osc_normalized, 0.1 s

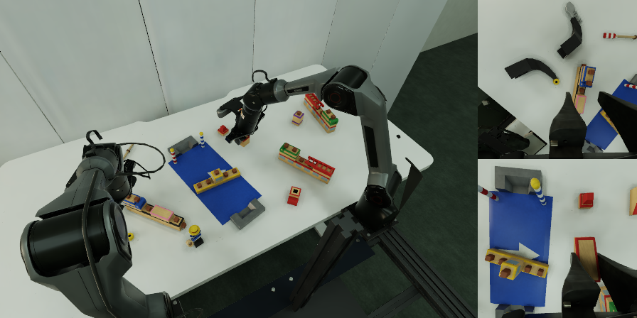R 417 -128 79, 26 7 -96, 30 -95 1, 31. L 308 289 155, 23 9 -97, 74 -66 11, 50. Camera -179 207 804, 55 -30 -78, -48 -88 0

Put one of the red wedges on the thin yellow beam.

[-0.058, 0.136, 0.024, -0.004, 0.004, 0.218, 1.00, 0.000, 0.000, 0.000, 0.000, 0.000, 0.000, 0.00]
